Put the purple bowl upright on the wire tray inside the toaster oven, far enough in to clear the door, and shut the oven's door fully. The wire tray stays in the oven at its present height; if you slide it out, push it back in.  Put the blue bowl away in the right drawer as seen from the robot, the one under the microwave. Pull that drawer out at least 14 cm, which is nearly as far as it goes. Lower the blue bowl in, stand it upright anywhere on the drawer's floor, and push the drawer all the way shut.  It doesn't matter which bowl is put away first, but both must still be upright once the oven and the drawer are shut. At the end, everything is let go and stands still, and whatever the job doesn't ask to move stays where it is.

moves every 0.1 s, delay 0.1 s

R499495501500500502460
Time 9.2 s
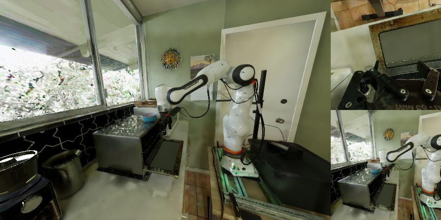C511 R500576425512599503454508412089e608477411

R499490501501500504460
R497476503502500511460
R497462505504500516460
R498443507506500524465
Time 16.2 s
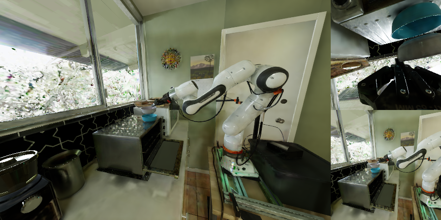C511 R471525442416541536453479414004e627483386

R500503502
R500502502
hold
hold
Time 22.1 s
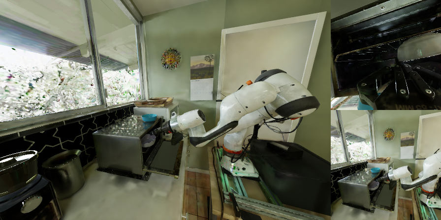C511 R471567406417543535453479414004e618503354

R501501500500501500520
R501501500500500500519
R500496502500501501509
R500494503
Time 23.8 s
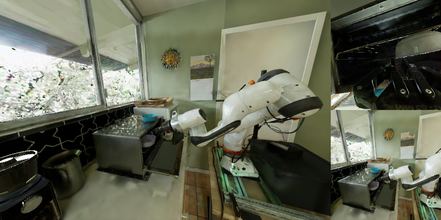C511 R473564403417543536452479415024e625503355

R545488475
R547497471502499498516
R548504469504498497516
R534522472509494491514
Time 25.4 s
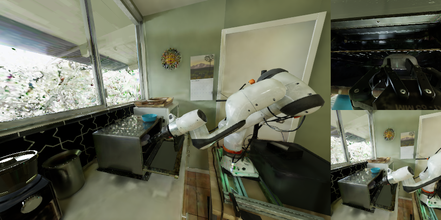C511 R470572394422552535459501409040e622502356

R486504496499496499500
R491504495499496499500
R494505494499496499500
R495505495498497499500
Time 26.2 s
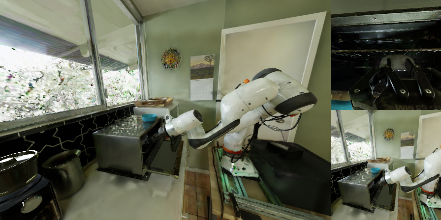C511 R466573394421552532462500408040e616500357

hold
hold
hold
hold
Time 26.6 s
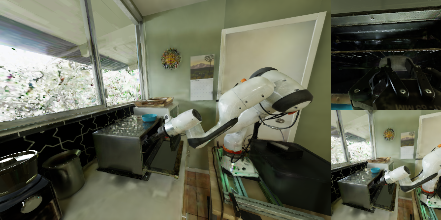C511 R466574394421553531463499407040e615499358

hold
hold
hold
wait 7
R502501501
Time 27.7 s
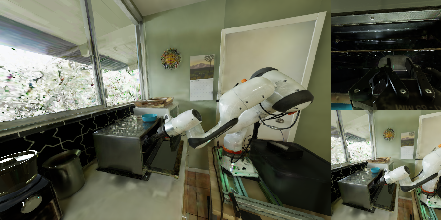C511 R466573393421553531463500407040e615499358

R502501501
R502501501
R501501501
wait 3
R505500498
R510500495
R524500488
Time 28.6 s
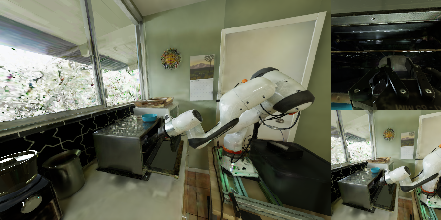C511 R467574393421553531463500407040e618499358

R536500482
R550502470500505500460
R559504461500510501460
R558508448500520501462
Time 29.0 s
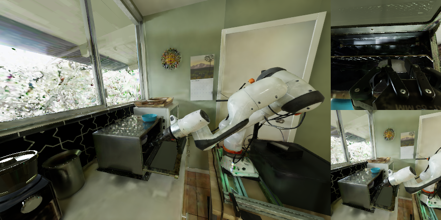C511 R476575387423555531462500407032e627501358

R553511441501529502473
R546513435502536503483
R538515431503539503493
R531519430503540503500
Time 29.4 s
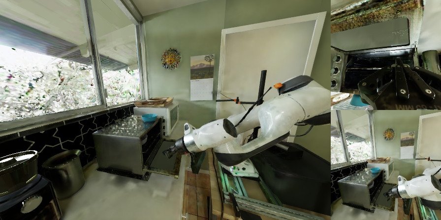C511 R494581369435557550439500421000e647513354

R527523430502540501500
R516535444500532500500
R507545456499524499500
R499555474499514499500
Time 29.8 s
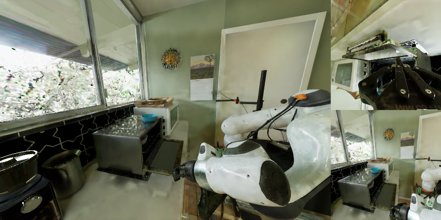C511 R506589350456555571415500448000e646528345

R497561486499508499500
R495551499499504499500
R494539508
R489522516
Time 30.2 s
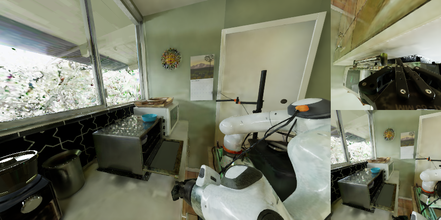C511 R507605348464554576410500457000e639535339

R486511524
R486502526497499499500
R488496525497498498500
R492483514497498497500
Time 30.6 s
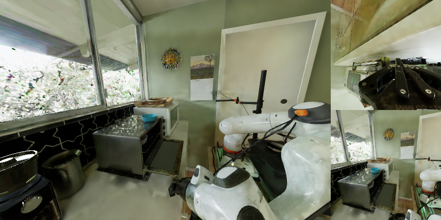C511 R504608356464553577409499458000e638538338

R495471505497497497500
R495455505497498496500
R494443506498498496500
R488437508498499495500
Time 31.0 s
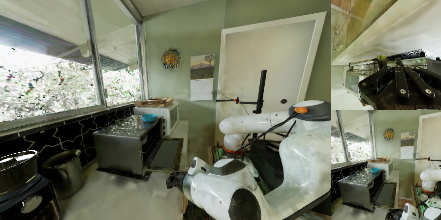C511 R501598357462553576410496457000e639536339

R482437509499499495500
R473442511499500494500
R465445511499500494500
R458453511499500494500
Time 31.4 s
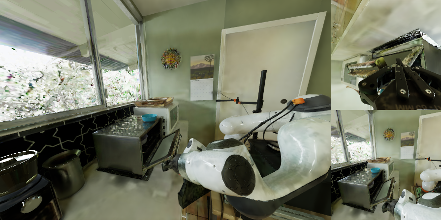C511 R496580360462553576410496457000e636531340

R453459511499499495500
R453468509499499495500
R455475508499499495500
R458481506499499496500
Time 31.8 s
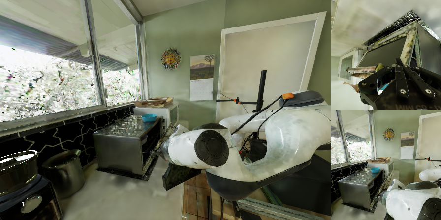C511 R485571363463553576410497457000e628528339

R462485505499498496500
R468489502499498496500
R472493500498498496500
R480496498498498496500
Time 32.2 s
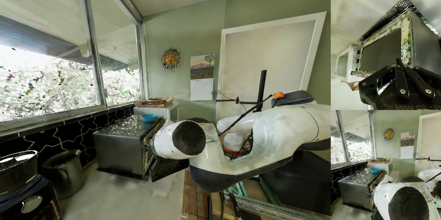C511 R475566366463553576409497458000e619527338

R486497497498498496500
R491498497498498495500
R493498496498497495500
R494498497498498495500
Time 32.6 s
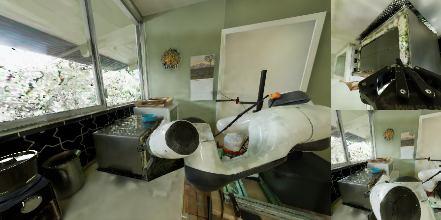C511 R473566366463553576409498458000e616527338

R494498498498498496500
R495498499497499496500
R497499499497499497500
R498500499
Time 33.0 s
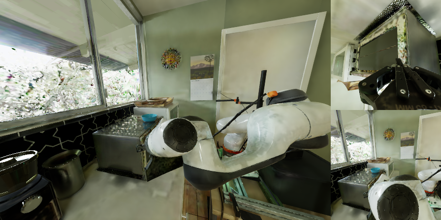C511 R472566366463554575410499457000e615525339

R500501499
R501501499
R502501500
hold
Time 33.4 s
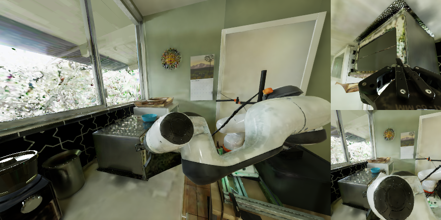C511 R472566365464557574410500456000e613522341

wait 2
R501499501
R501499501
R501499501
R501498501
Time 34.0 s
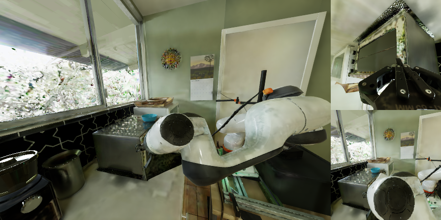C511 R472566365464557574410501456000e613523340

R501498501
R501498502
R501498502
hold
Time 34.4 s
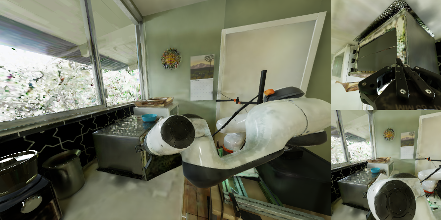C511 R472566365464556575410501456000e614524340

hold
hold
hold
R500502499
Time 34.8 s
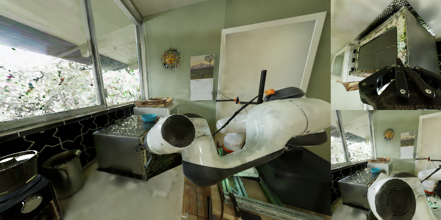C511 R472565366464556575410500456000e615523340

R500502499
R505502497498500500500
R510502495497500499500
R526502490493501497500
R540502486489502495500
R557503485483502493500
R568505485478502491500
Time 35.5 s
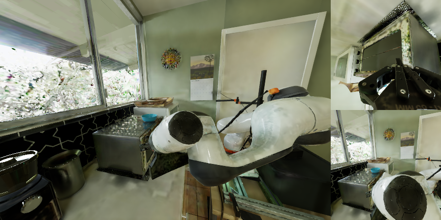C511 R479565364466559573409500458000e620522341

R566510509473503490530
R560516531471503489530
R548524561469503489528
R537530579468503489517
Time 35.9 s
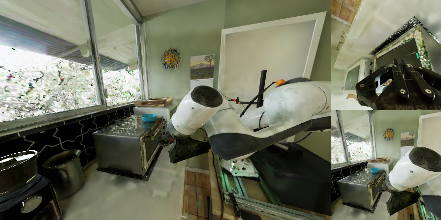C511 R497563367472574561407496463017e634513349

R530533588468502490508
R528534589468502491500
R527533586468501492500
R526531583469501494500
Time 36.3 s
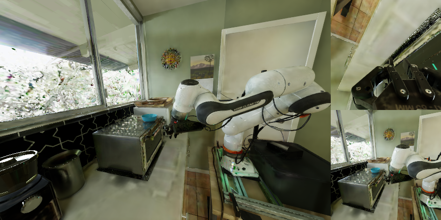C511 R509569399484592535404494472030e639499364

R526529581471502495500
R525527580472502497500
R527527579475503499500
R528527579477503501500
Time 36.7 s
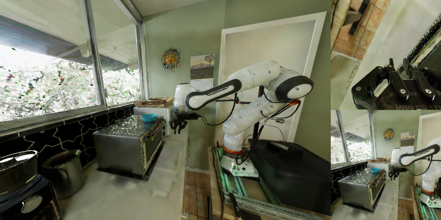C511 R518576422490599511403492478030e636490375

R531528580480504503500
R534529580483505505500
R538531579486505507500
R542532578489506509500
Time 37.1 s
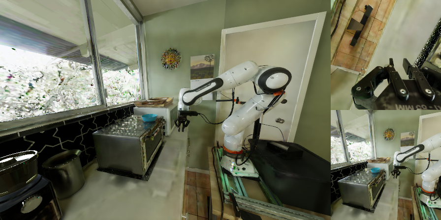C511 R529583447488599491402487486030e631484385

R545534578491507510500
R548535577493507511500
R549536578494507511500
R550536579494508511500
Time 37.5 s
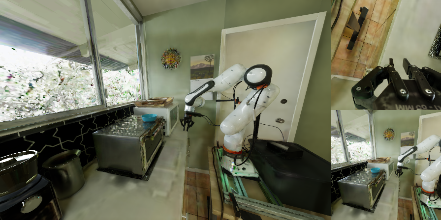C511 R544593469478596482403476495030e626480395

R551537580494508511500
R551537583494508510500
R547540584495508511500
R544544585495507511500
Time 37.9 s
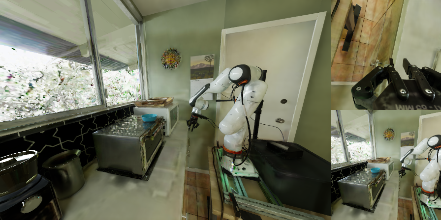C511 R560602489464591478407465506030e620478411

R536554579496506511500
R529562573497505512500
R518573563498504514500
R510581556499503515500
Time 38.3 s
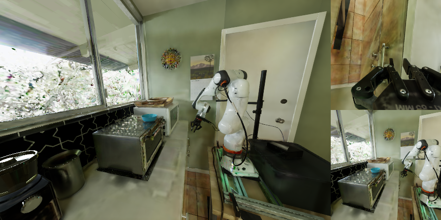C511 R571617511448583479414451517030e609482437

R505578547500502514500
R502573540500501513500
R500555532501501510500
R498540526501500508500
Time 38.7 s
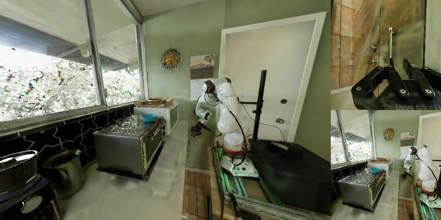C511 R573638521438576480422441520030e602492459

R498522519501500506500
R498509514501500504500
R498502510501500503500
R499500508
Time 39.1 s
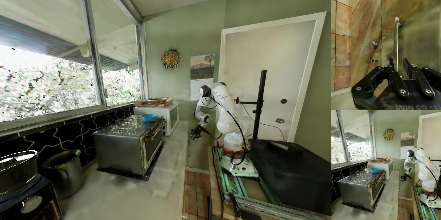C511 R573643524436574480424439520030e600499467

R499500506
R500501505
R501501504
R501502503
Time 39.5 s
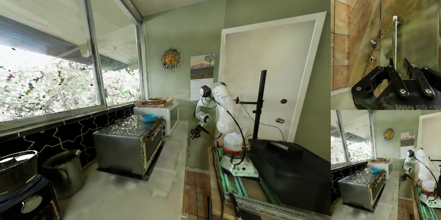C511 R572643525435573481424438519030e601499467

R501502501
R500502500
hold
hold
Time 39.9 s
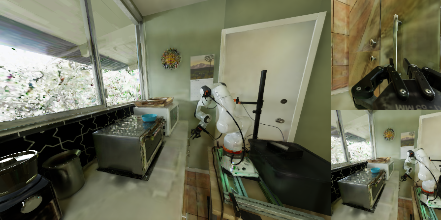C511 R573643526434573481425437519030e601500468

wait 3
R496504501
R492509502
R486517504
R482525505
R483528505
